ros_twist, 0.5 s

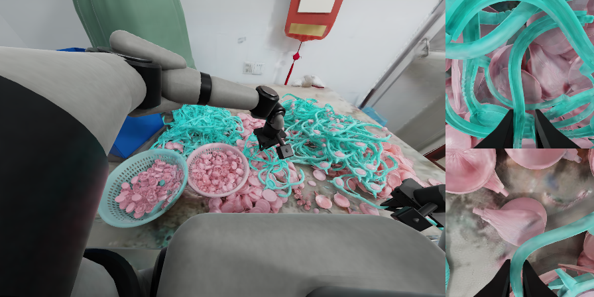R 223 -451 45, 23 3 -97, 84 49 21, 9. L 446 -110 67, 13 2 -99, -33 94 -2, 16. Base. Camera 63 59 453, 70 -1 -72, 0 -100 1

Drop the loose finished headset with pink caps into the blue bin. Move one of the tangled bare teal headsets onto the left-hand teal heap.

right_twist: {linear: {x: -0.062, y: 0.031, z: -0.002}, angular: {x: 0.33, y: 0.34, z: -0.01}}
right_gripper: {position: 0.000}
left_twist: {linear: {x: 0.035, y: -0.008, z: 0.009}, angular: {x: 0.10, y: 0.00, z: 0.01}}
left_gripper: {position: 0.001}
cmd_vel: {linear: {x: 0.000, y: 0.000}, angular: {z: 0.000}}
